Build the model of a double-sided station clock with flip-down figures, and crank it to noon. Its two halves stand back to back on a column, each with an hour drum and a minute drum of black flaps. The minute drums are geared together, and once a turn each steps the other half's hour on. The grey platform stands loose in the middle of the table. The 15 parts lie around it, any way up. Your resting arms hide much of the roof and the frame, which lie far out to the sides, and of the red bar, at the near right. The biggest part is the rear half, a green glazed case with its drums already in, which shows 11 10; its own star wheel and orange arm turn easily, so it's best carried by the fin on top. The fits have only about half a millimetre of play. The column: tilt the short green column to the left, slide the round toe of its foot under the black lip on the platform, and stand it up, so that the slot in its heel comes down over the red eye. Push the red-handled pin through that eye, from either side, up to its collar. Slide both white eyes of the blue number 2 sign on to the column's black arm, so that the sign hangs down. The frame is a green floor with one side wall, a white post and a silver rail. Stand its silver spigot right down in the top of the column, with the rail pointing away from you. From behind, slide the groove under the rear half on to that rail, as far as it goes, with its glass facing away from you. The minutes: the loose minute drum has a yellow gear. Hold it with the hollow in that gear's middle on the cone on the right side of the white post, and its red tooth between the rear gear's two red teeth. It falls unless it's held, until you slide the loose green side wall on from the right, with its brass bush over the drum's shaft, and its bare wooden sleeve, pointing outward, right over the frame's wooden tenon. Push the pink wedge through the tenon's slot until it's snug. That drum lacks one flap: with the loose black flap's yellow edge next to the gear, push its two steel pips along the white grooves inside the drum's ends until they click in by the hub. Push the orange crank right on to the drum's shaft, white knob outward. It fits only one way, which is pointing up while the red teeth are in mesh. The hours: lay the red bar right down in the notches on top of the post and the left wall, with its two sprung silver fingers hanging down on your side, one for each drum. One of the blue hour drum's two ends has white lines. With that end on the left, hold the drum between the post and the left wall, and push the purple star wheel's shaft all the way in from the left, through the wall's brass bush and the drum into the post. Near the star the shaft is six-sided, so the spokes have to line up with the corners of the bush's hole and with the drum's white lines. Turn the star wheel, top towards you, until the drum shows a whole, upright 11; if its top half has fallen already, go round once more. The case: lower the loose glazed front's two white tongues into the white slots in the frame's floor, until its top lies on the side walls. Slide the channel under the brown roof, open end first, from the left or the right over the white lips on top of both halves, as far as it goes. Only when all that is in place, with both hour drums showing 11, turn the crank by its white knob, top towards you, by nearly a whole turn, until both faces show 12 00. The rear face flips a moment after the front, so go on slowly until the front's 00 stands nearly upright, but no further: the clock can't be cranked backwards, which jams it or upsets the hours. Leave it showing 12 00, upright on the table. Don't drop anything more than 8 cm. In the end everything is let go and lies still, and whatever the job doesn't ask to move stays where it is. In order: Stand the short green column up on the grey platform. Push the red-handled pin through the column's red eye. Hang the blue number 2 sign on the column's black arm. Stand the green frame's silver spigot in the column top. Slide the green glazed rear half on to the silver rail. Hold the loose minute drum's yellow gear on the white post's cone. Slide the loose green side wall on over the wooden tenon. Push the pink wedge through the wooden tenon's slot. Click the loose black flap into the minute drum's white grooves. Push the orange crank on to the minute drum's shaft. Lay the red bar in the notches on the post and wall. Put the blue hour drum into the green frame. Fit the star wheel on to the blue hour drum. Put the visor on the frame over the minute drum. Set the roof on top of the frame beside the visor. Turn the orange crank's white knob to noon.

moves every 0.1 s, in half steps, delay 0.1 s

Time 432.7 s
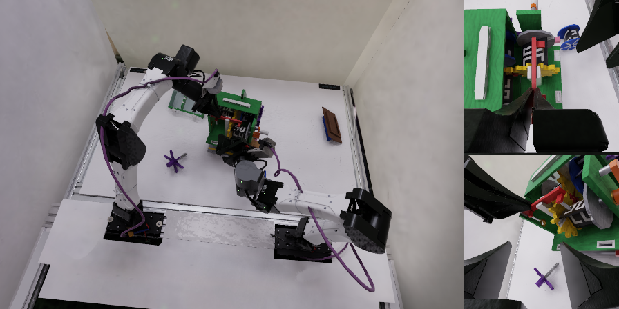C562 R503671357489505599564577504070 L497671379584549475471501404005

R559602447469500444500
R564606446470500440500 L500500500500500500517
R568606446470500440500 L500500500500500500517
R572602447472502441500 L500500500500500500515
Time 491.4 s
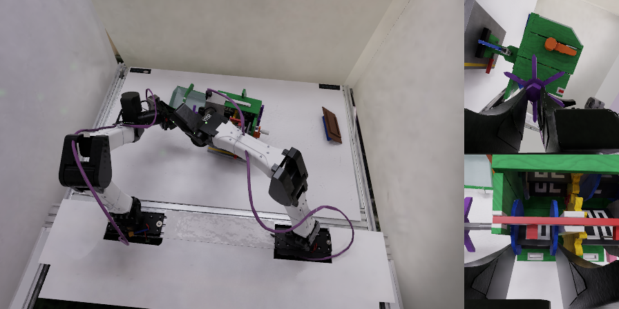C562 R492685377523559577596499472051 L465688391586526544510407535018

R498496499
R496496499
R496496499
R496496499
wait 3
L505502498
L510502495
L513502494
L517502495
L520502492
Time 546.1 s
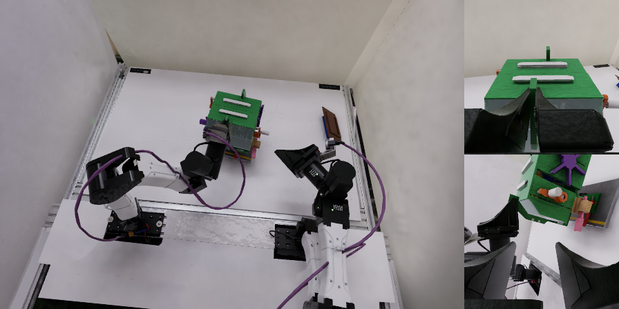C562 R543670345448510585542590515056 L501665373525472593597500474008

L497504501
L497504501
L497504501
L499504502
L499504502
L499504502
L499504502
L499504502
L499504502
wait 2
L499504502
hold
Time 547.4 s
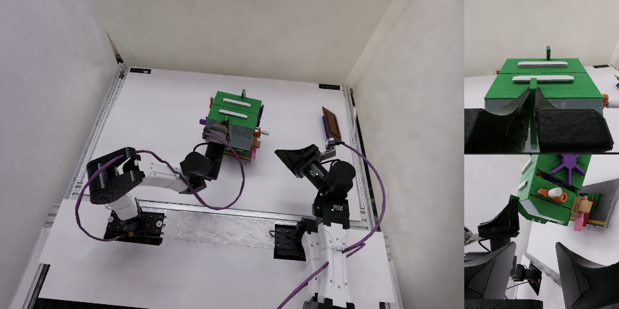C562 R543670345448510585542590515056 L501666373525472593597500474008

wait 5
R515512512499502485470 L500502500499500502517
R530522522498504470470 L500500500500500500517
R544534533499506455479 L500500500500500500515
R547544534496504447500
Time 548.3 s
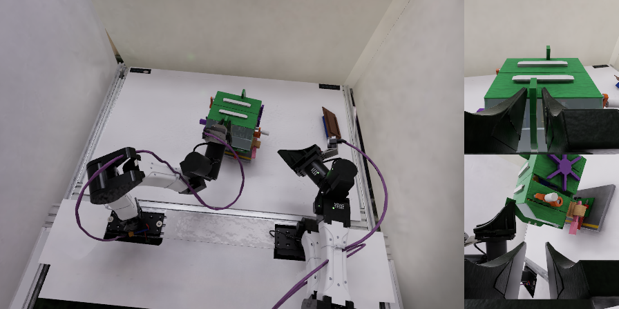C562 R546670347451513586548586515027 L501666373525472593596499474023

R544552531497502444500 L492494476
R547552530498502442500 L485488452
R551550529498504440500 L478480431
R555550530498504440500 L472468418
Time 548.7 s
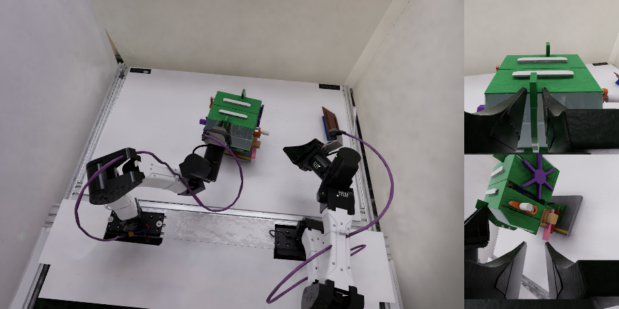C562 R552676352457525587568572513026 L501667370527473592596501472024

R557548531499506438500 L469462444501494496500
R559548532499506438500 L472468471502492494500
R559546532499506438500 L457460491512496507500
R558544534499506438500 L439452491523502519500
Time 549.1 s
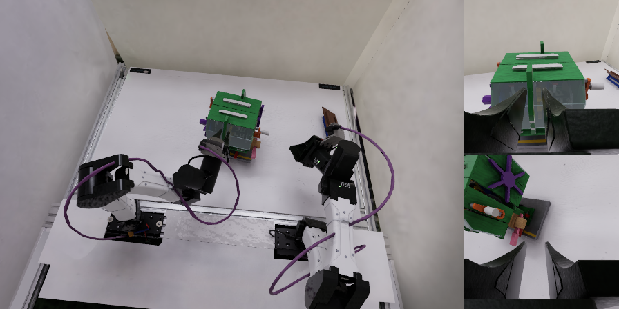C562 R560682357468536588585551510026 L499665361529472592596501470024

R555542535499506438500 L437444486533508527500
R555538535501504439500 L446436485540512529500
R559530538503506437500 L471454481544516537506
R562524541506506436500 L488476481545518542506
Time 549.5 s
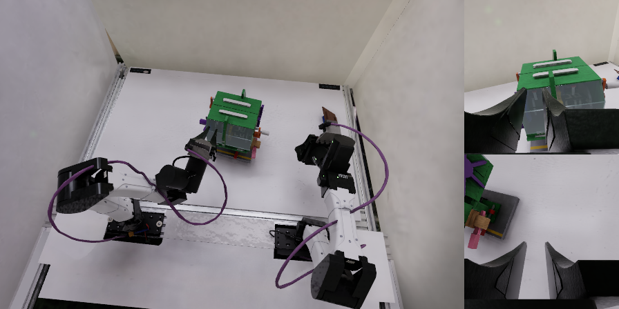C562 R568691361481547586596527506026 L490659360534464587594514469024

R558520544508504437500 L495480479545520542505
R560522545508504437500 L494476475546522538500
R561526543506506436500 L492470474547522536500
R560528541506506436500 L493472472548522537500
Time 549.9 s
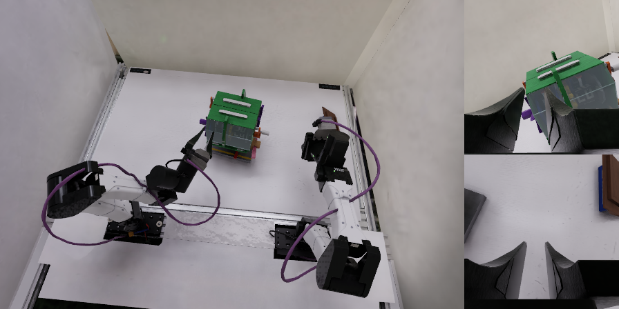C562 R575695367495549587600500506026 L487660359550458576585539465029

R559536538503506437500 L498478471548522538500
R560542534503506439500 L499486472547522540500
R561542532503508439500 L502490471545522540500
R558536534503506437500 L500492470545520540500
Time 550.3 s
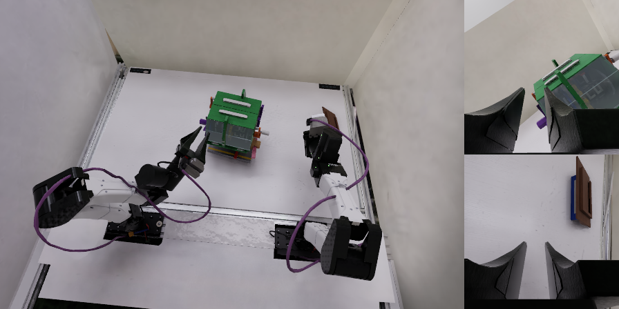C562 R583701373510548587596472504026 L485657356564454562574559467029

R557530536505506438500 L500494470545522542500
R557526536505506438500 L500496470545522542500
R558524534507506439500 L500500470544522543500
R556522533508506437500 L503506469544522543500
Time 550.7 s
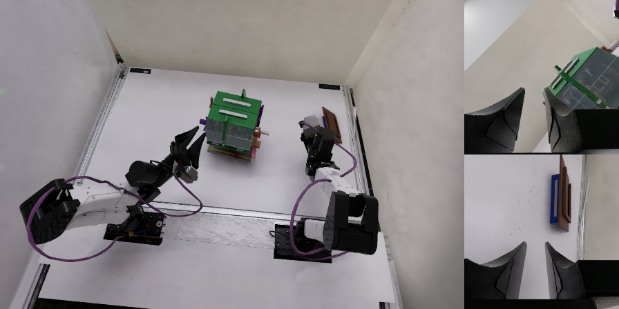C562 R592707379524545586585447503026 L482655354577455546560576475029

R553516530509506439500 L505512470541522545500
R546510527510506444500 L505514474536520541500
R537498520511504453500 L506514477530516534500
R524488511510504467500 L504508476533518533500
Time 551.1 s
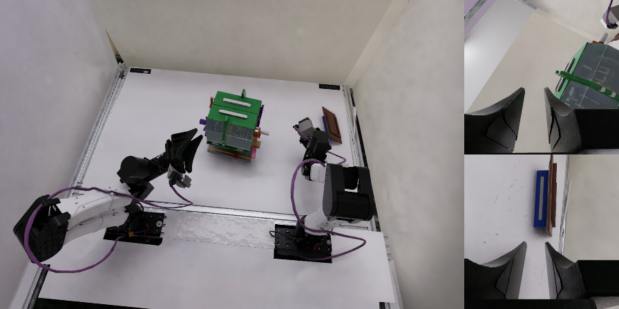C562 R599714384536537585568427503026 L481656351588463531542589486029

R512484502509502480500 L502502477537518534500
R504486495508502490500 L495496479540518536500
R501496492504502495500 L496486475545520535500
R500506489 L497486473545522535500
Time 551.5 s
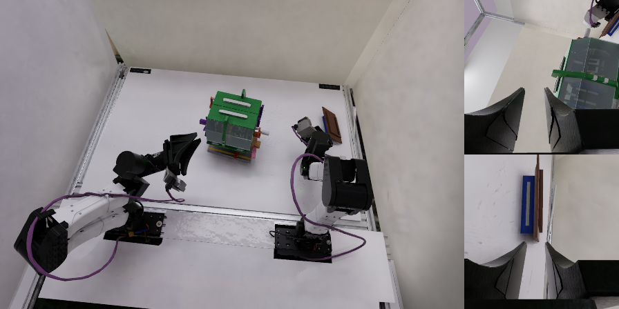C562 R602711386540529587560420499026 L480659349595475519526596496029

R498510487 L497492473544522537500
R498510489 L499496480532516529500
R496510492 L497500480532516529500
R497504497 L497502480533516531500
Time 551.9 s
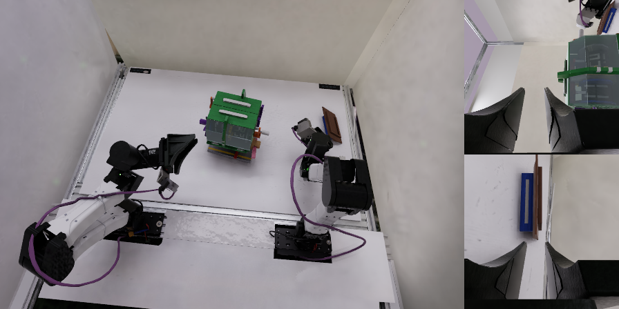C562 R602711385541529587559420499026 L479657346599488507512599513029

L497498486527512525500
L498496489520508516500
L501504492509506510500
L501500496507502505500
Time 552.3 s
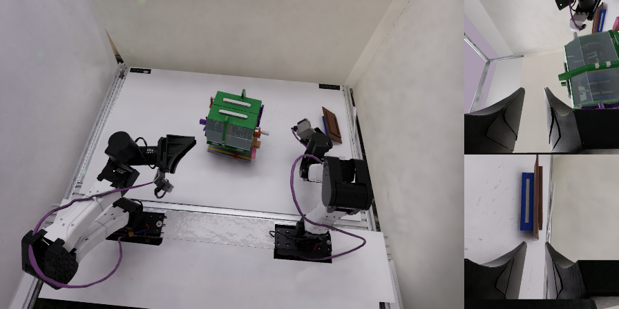C562 R602712385541529587559419499026 L478658344600497500502597523029

L500490500508500503500
L499484502508498501500
L499484502506498500500
L499490502
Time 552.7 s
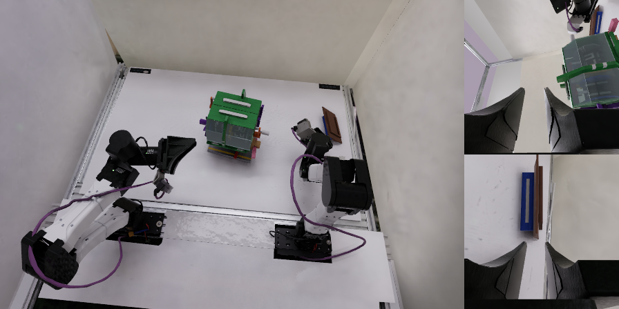C562 R602712385541529587559419499026 L478658344600499499501597525029

L499496502
hold
hold
hold
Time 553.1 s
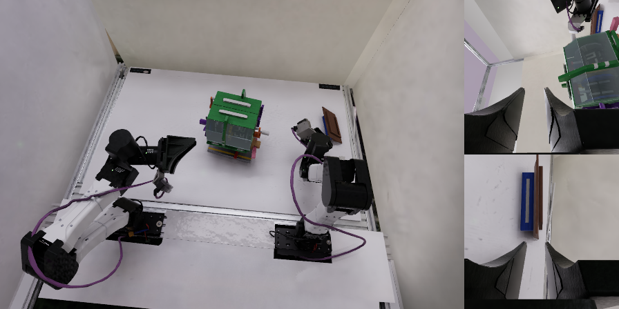C562 R602712385541529587559419499026 L478658344600500499501597526029

hold
R506506506
R514510514
R520512520
R524506528
R527492537509498499500
R526480546513496498500
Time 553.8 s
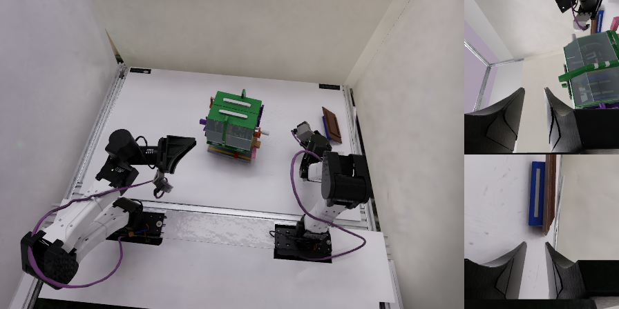C562 R603718384542534584560420503026 L478657344600500499501597526029

R524476547513496498500
R522476544513496498500
R520476539511496498500
R519478537511496498500
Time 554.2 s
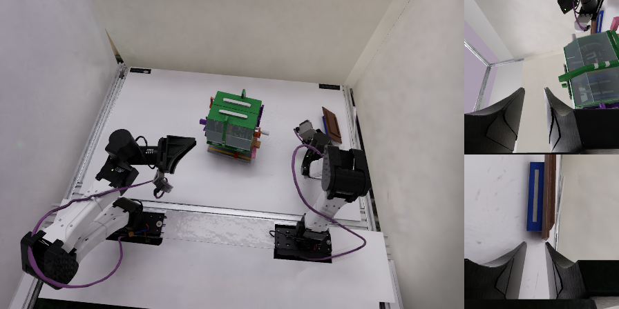C562 R606720387542534585560420502026 L478657344600500499501597526029

R519478535511496498500
R519478537511496498500
R517476536511496498500
R514472533511496498500
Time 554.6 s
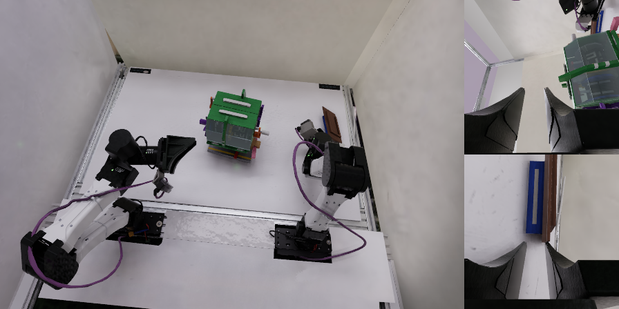C562 R608721389542534585560420502026 L478657344600500499501597526029

R511470529511496498500
R508470526510496497500
R508470526510496497500
R508470526510496497500
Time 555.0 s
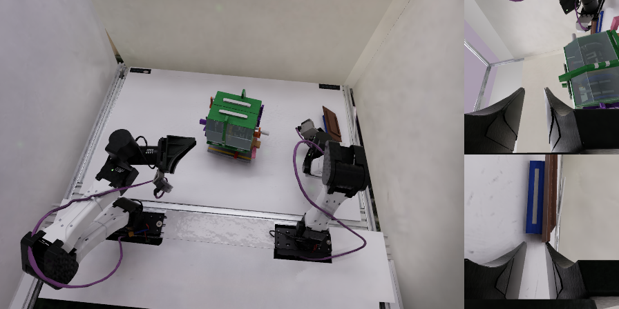C562 R608721390541533585560420502026 L478657344600499499501597526029

R507474522510498497500
R504484512507498498500
R501496503
hold
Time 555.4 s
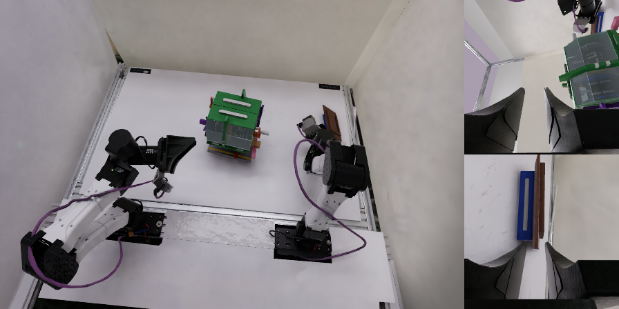C562 R609717393540528587559419499026 L478657344600499499501597526029

R501504498
R501504498
R501504496
R501502496
hold
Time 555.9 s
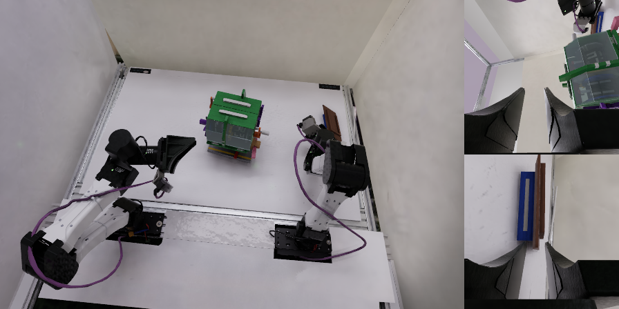C562 R610717393540528587559419499026 L478657344600499499501597526029

hold
hold
hold
R503502497
R505502498
R505502498
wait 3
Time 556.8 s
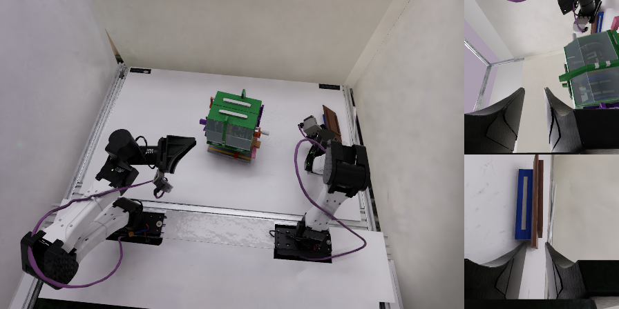C562 R610717393541528587559420498026 L478657344600499499501597526029

R498502499498500499474
R500502500498500499474
R501502498498500499484
hold
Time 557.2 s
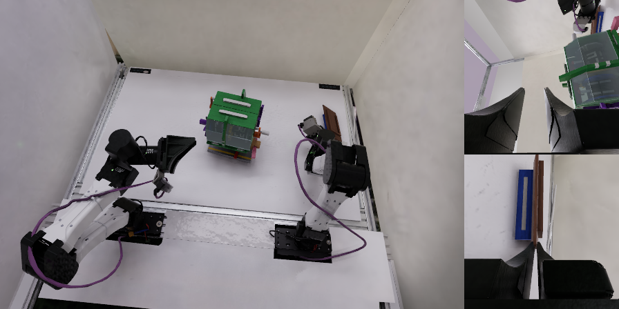C562 R610717393541528587559419499004 L478657344600499499501597526029

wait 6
R499472497
R498442499502500501497
R498440499
R485424488503494503497
R473414480504488506497
